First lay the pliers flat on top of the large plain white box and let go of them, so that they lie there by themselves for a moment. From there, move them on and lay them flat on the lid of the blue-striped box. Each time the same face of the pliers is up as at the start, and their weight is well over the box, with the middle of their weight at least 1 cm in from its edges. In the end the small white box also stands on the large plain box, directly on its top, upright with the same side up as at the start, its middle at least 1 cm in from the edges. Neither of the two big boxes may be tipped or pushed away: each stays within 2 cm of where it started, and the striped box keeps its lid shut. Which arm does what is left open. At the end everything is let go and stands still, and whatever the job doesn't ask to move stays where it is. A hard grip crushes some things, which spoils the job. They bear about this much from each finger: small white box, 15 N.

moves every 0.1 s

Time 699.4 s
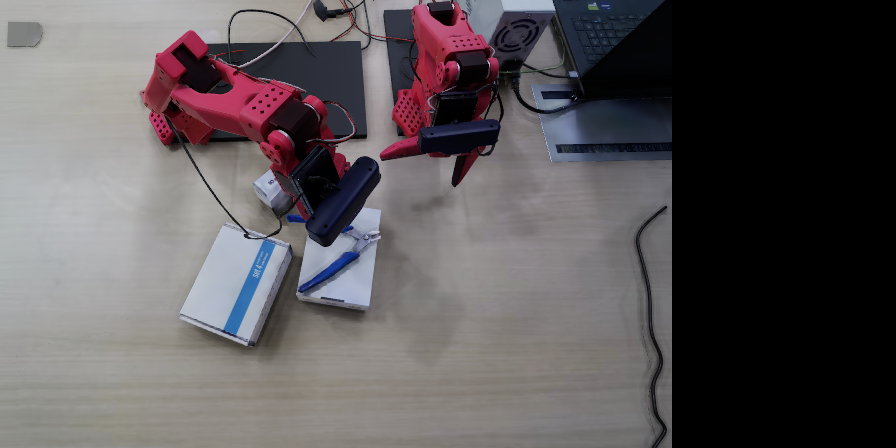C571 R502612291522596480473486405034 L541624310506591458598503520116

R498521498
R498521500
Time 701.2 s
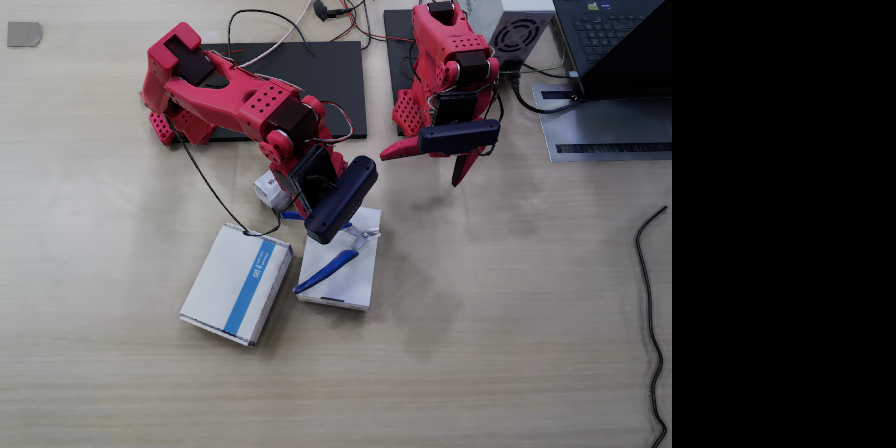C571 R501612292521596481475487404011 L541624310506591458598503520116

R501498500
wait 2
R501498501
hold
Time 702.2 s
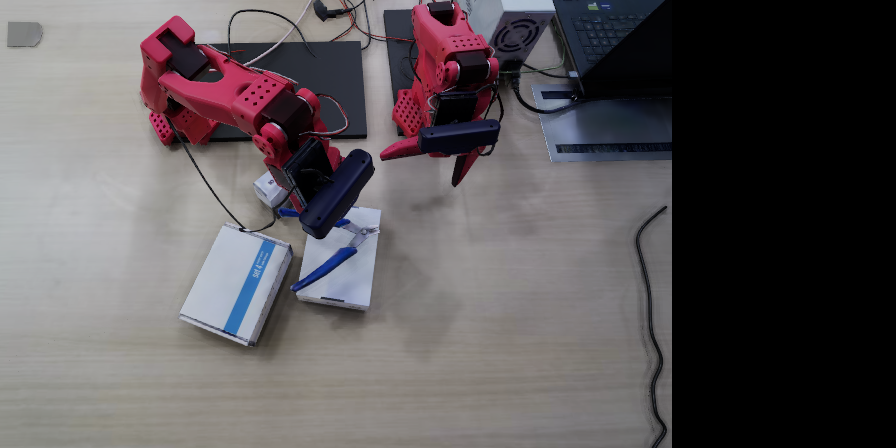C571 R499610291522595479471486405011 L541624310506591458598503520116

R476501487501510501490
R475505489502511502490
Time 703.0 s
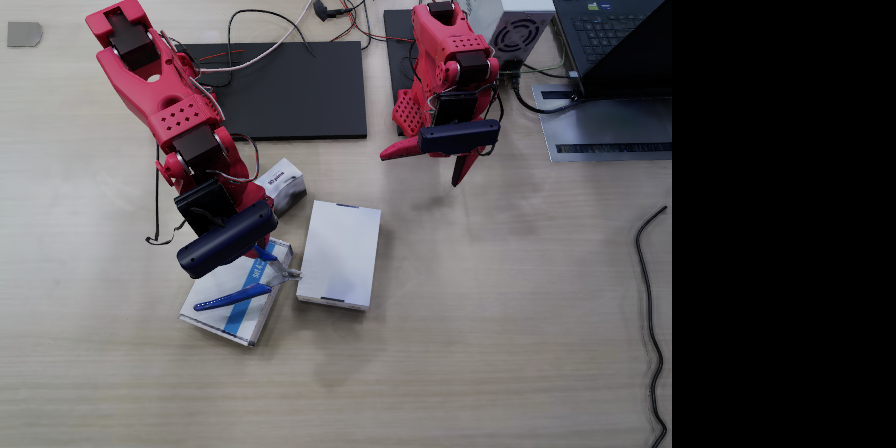C571 R479613282514596475444487418011 L541624310506591458598503520116

R488509496501505500490
R492511498500504500490
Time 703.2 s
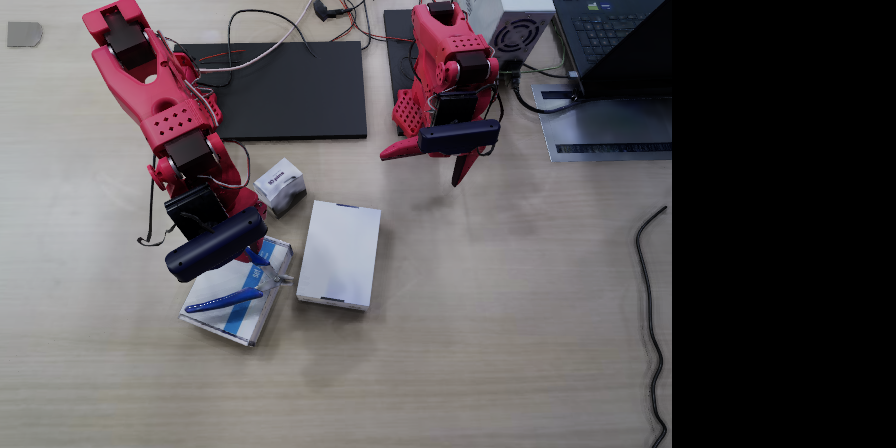C571 R477614281514595474442486420011 L541624310506591458598503520116

R494511499501503500490
R494509499
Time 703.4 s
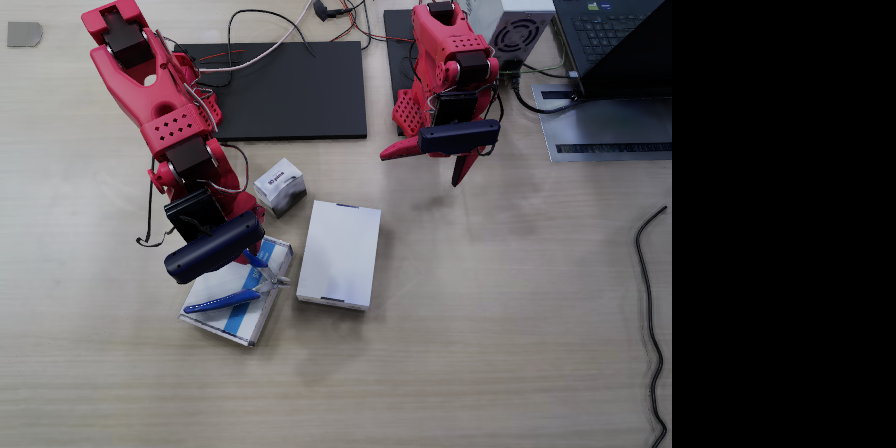C571 R476616281514595473441486421011 L541624310506591458598503520116

R495508499501502501490
R494509500501503501490
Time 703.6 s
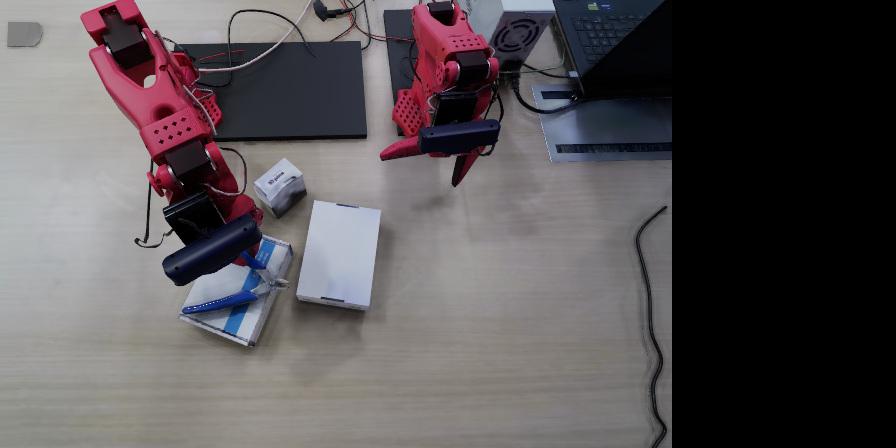C571 R476617281514595473440486421011 L541624310506591458598503520116

R494509499
R495507499501503501490
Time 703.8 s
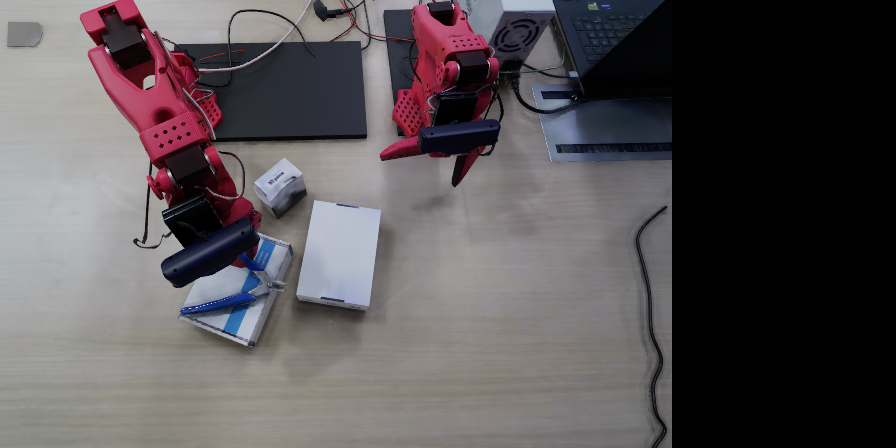C571 R475618281513595473439486422011 L541624310506591458598503520116

R497504500
R497504501
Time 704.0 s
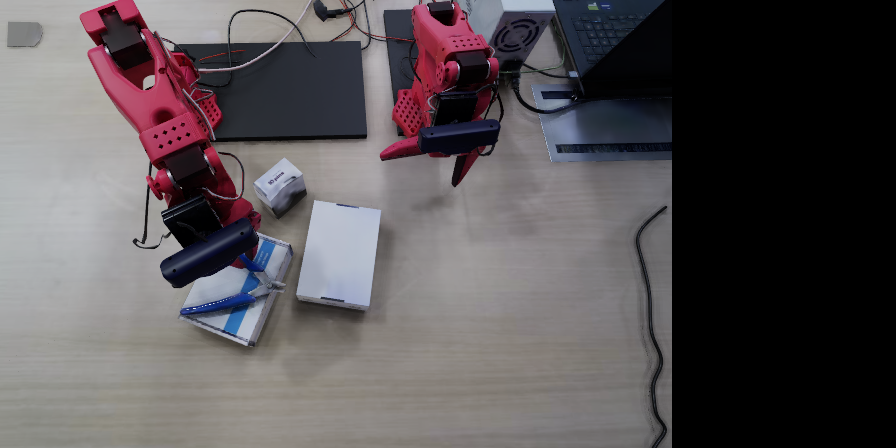C571 R475618281513595473439486422011 L541624310506591458598503520116

R497503500
R498503500
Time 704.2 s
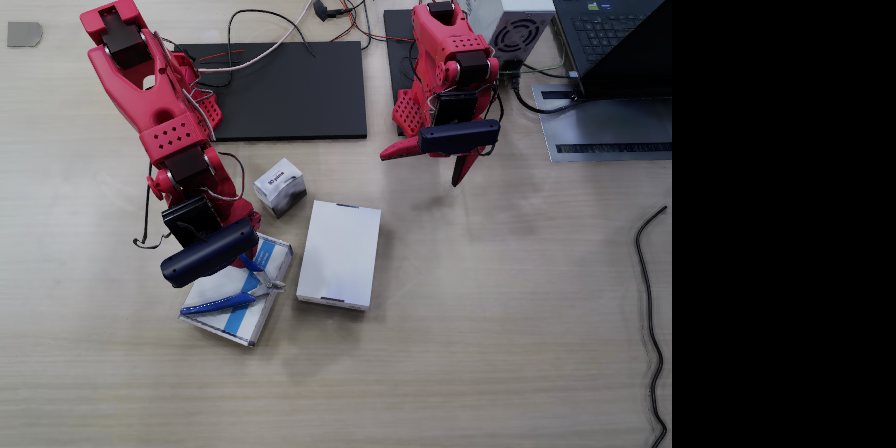C571 R475618281513595473439486422011 L541624310506591458598503520116

R498503500
R498503500
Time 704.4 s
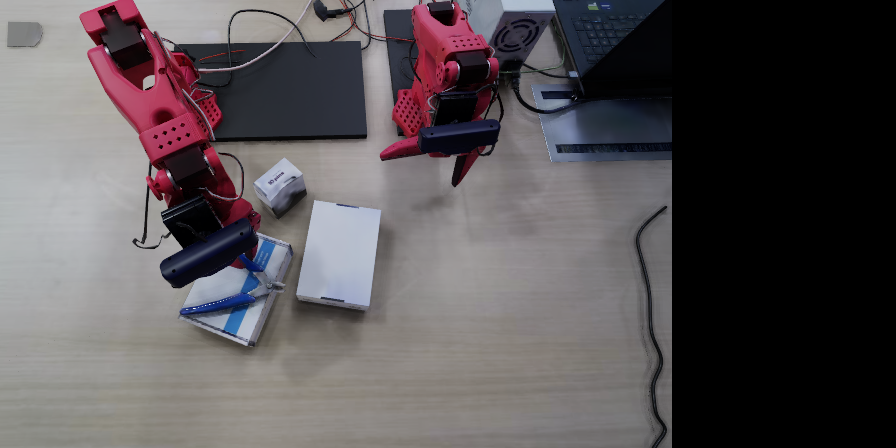C571 R475618280513595473439486422011 L541624310506591458598503520116

R498502500
hold
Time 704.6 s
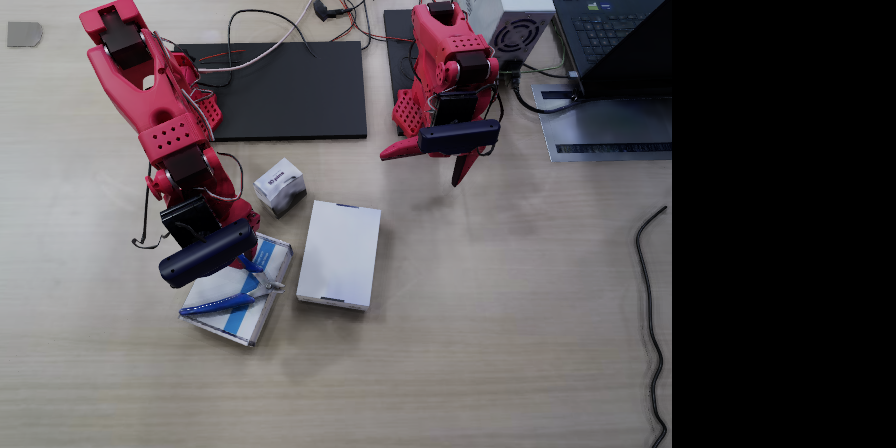C571 R474618280513595473438486423011 L541624310506591458598503520116

hold
hold
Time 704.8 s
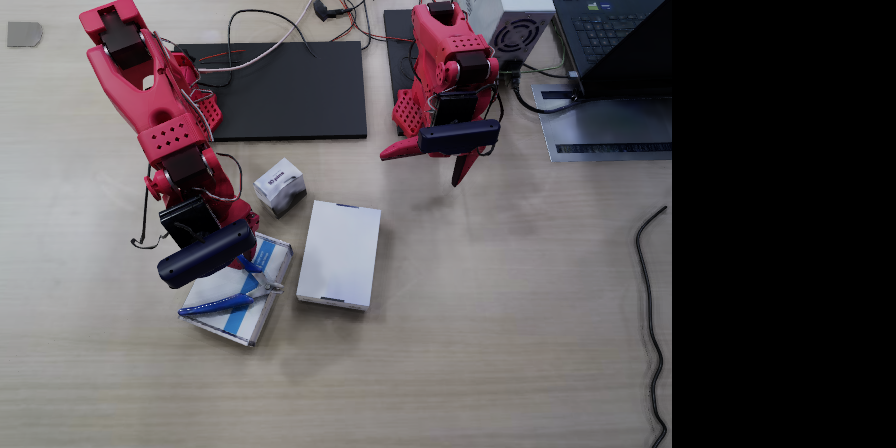C571 R474618280513595473438486423011 L541624310506591458598503520116

hold
R500501501500500500514 L492493496501506501493
R500500500500500500507 L484486493502513501493
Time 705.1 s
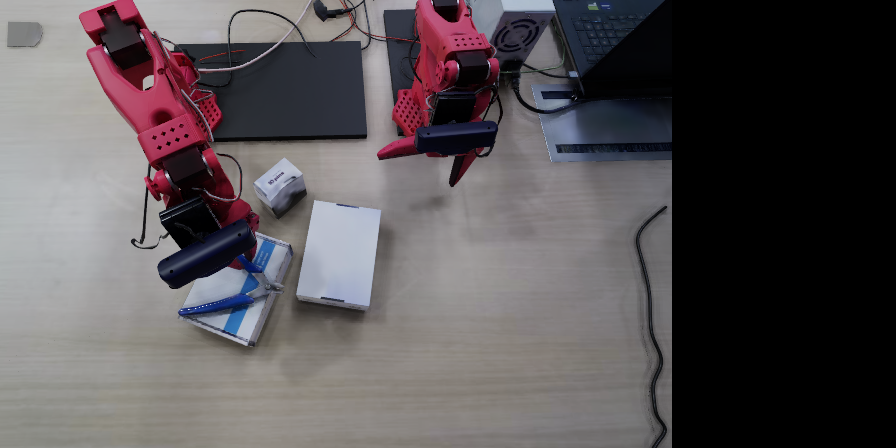C571 R474618280513595473438486423015 L539623309503592460599503513112

R497500498500501500514 L478483490502517501486
R495498494500503500508 L475484490502518501490
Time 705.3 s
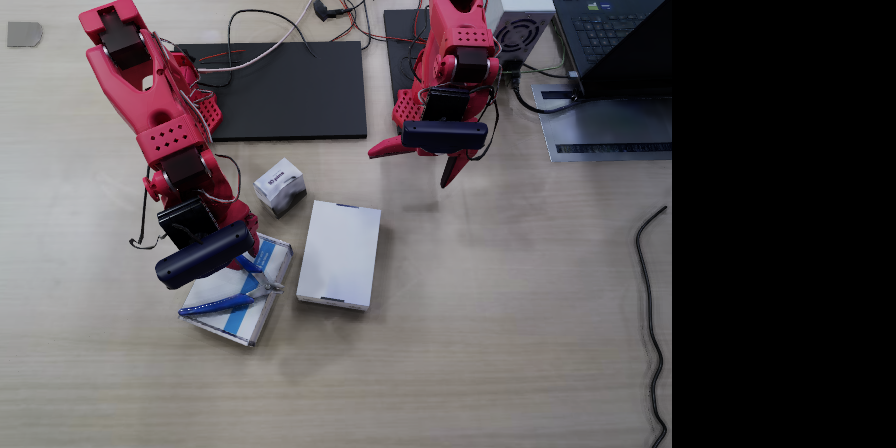C571 R473618280513595472437486424022 L534619307497592462600503500105

R494486496500503500506 L471486491502519501485
R495476500500503500500 L469487491502519501490
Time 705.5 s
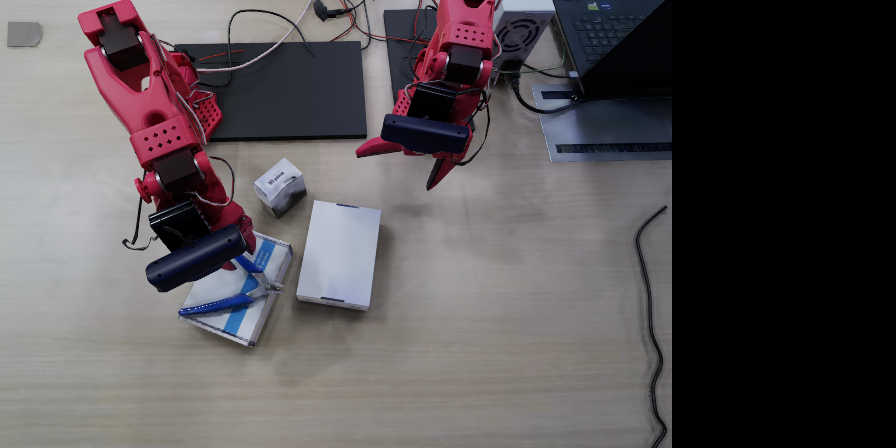C571 R472616280511596475435487425026 L528617306491593465599504486096

R486477504499505499500 L468489492502518501485
R478481506498508499500 L466489493502518501489
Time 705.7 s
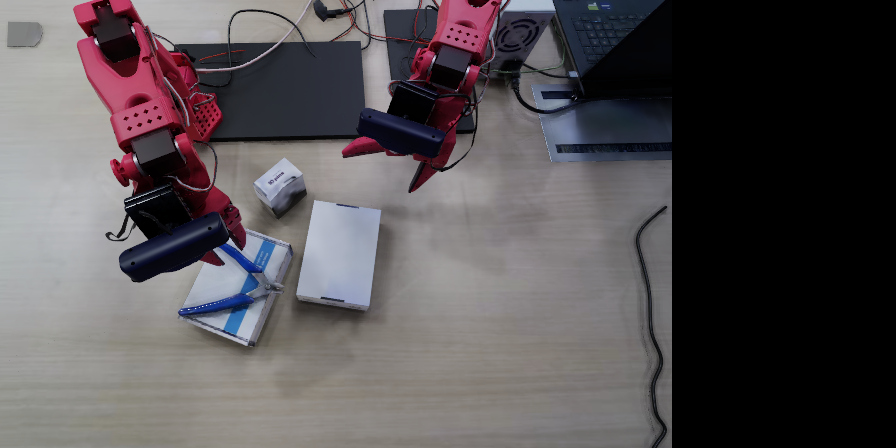C571 R469611280511595471432486428026 L521615304486594469596505473088

R483490506500506500500 L477493495501511501493
R487496507501505500500 L477495497501510501490
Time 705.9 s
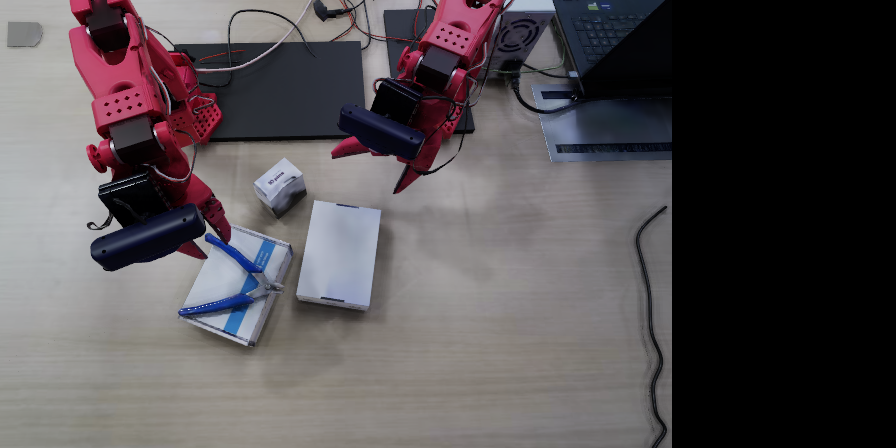C571 R465609281510595470428486432026 L517614304484594471594505465082

R485496509501506500500 L468494498502514500491
R487496508501505500500 L472494498501512500493
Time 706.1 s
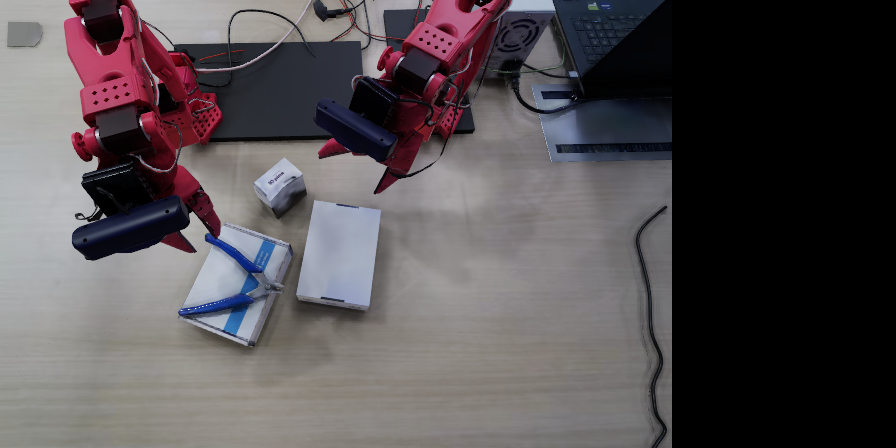C571 R462608283509595470426486434026 L510613303481595475590506456076

R490498506501503500500 L472495500501511500490
R491499506501503500500 L468496502502512500491
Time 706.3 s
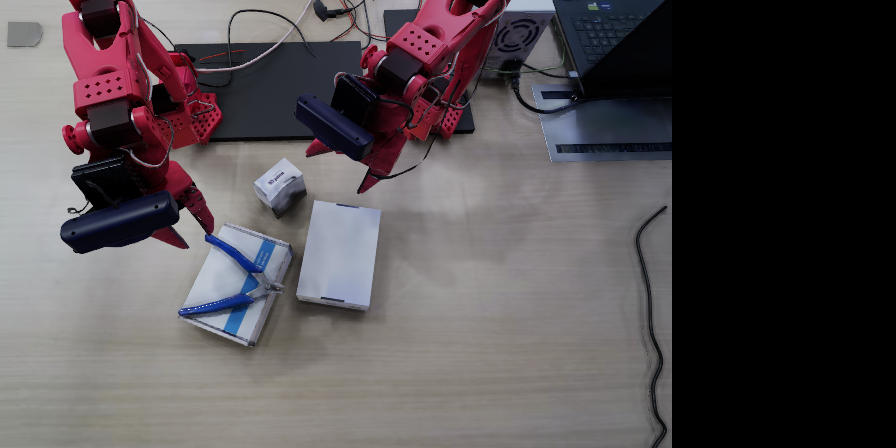C571 R460608284508595470424486437026 L504612303480595477586506449070

R492499506501504500500 L470496503502511500494
R495499504 L481497502501506500500
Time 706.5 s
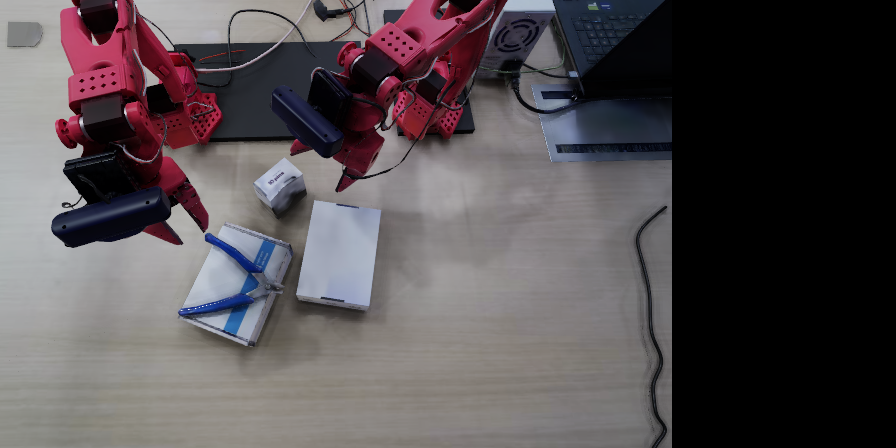C571 R459608284507595470423486438026 L499611304478595479582507443067

R497499503500501500505 L485499503501505500492
R498499502500501500505 L485500504501505500492
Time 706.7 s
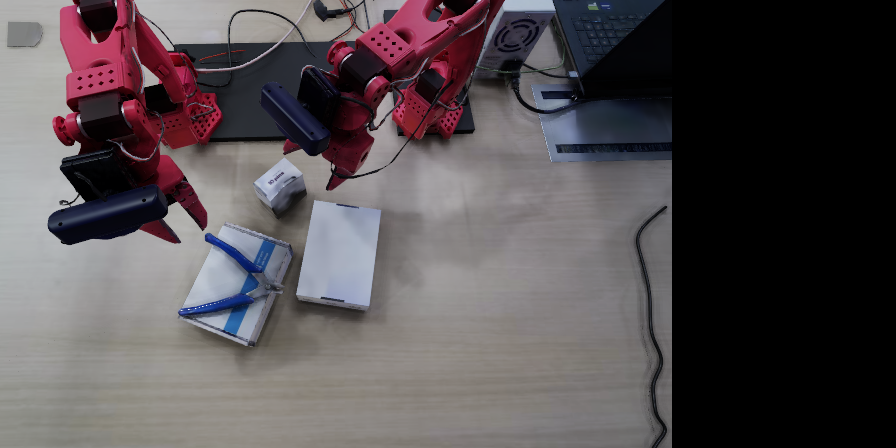C571 R458607285507595470422486439028 L496611304477595481580507440063

R498500502 L486499505501505500494
R498500502 L488499504501504500500
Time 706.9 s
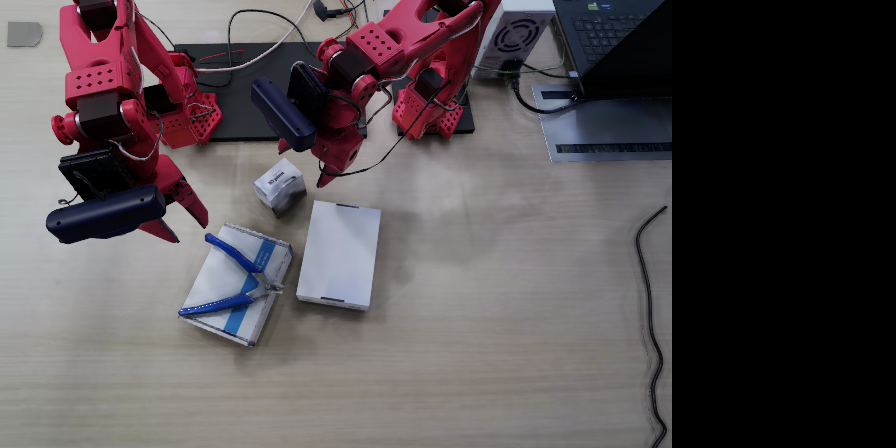C571 R458608285507595470422486439030 L493611305476595482578507437059

R498500503 L490500503501503499500
R499500502 L492500503501503499500
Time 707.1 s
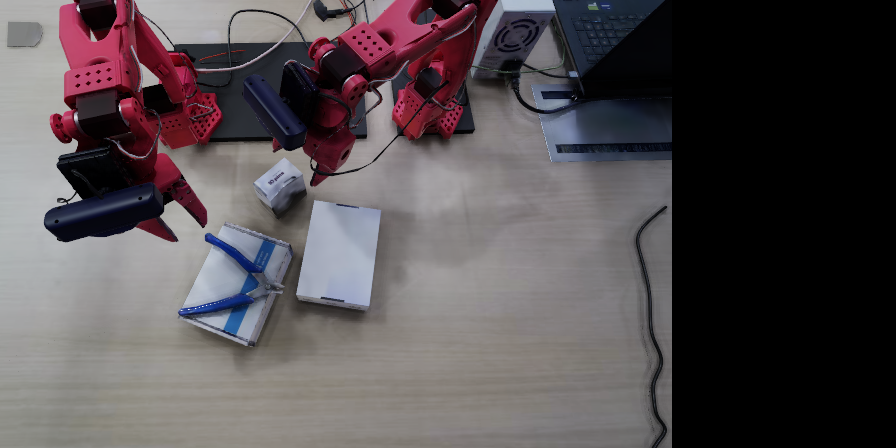C571 R458608285507595470422486439030 L491611306477596483576507436059

L493499502
R499499501 L493500503500503500500
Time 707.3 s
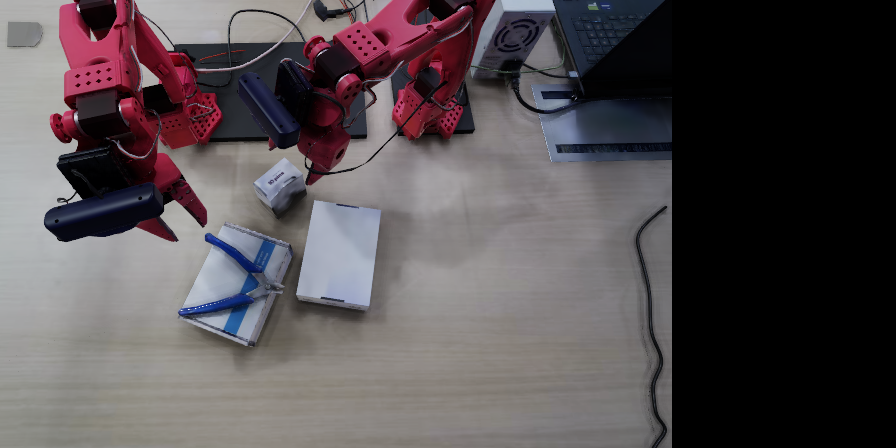C571 R457608285507595470421486440030 L490611306476596483575507435059

R499499502501501500500 L492500503
L494500502501502499500
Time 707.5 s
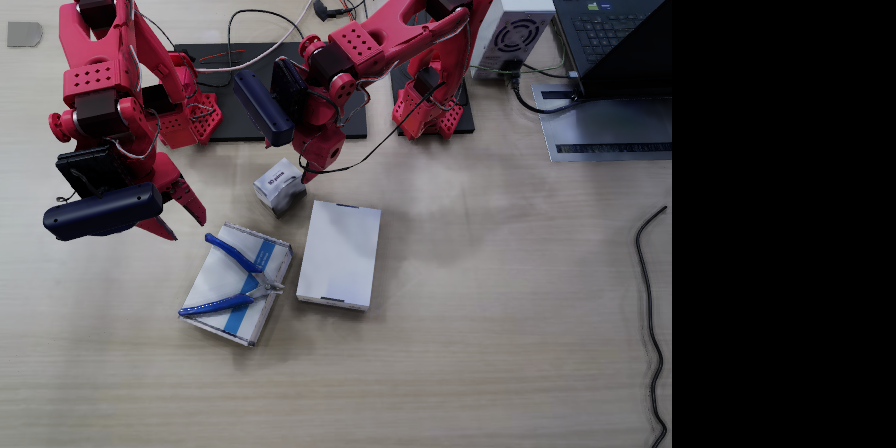C571 R457608286507595470421487440030 L489611307476596484574507433059

L497499500
hold
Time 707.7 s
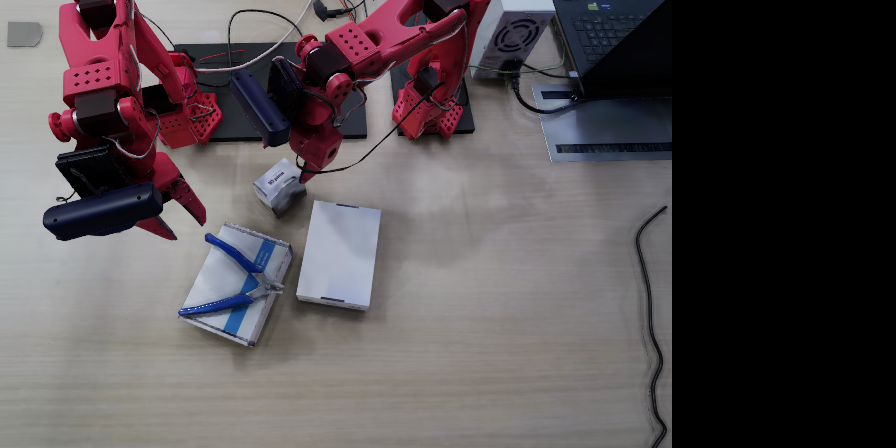C571 R457607286506595471421487440030 L488611306476596484574507433059

hold
hold
hold
